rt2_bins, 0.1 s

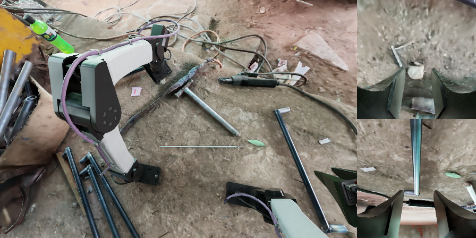R 117 -380 118, 19 8 -98, -34 94 1, 46. L 441 209 30, 32 29 -90, 73 -68 4, 39. Camera 94 6 551, 28 16 -95, 17 -98 -11

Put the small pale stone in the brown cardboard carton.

0 128 128 128 128 128 128 121 128 128 128 128 128 128 138
